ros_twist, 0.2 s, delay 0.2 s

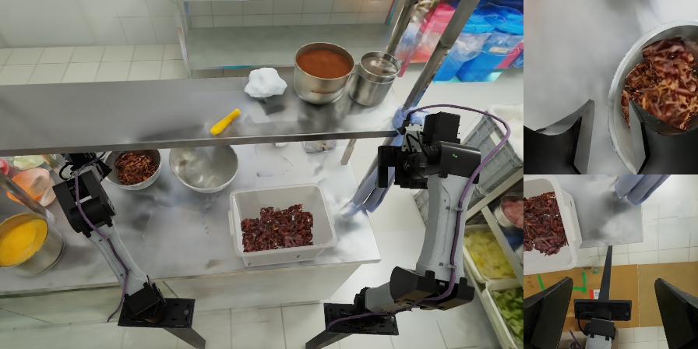R 277 -339 450, 51 1 -86, 0 -100 -2, 87. L 480 621 129, 58 43 -69, 75 -62 24, 36. Camera -162 16 1117, 56 -1 -83, 2 -100 3

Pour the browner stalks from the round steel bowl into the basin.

right_twist: {linear: {x: 0.000, y: 0.000, z: 0.000}, angular: {x: 0.00, y: 0.00, z: 0.00}}
right_gripper: {position: 0.087}
left_twist: {linear: {x: 0.001, y: -0.006, z: -0.033}, angular: {x: -0.04, y: 0.01, z: 0.01}}
left_gripper: {position: 0.036}
